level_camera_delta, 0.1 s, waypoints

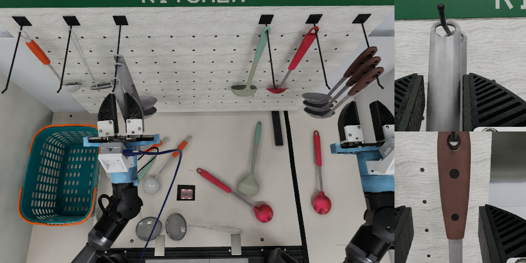R 379 525 237, -2 -8 100, 100 0 2, 43. L -166 517 252, -4 -40 92, 100 2 5, 24. Camera 1021, 1 95 32, 100 -1 0

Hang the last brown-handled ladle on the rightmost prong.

R494522502490500502501 L501500507516503499476
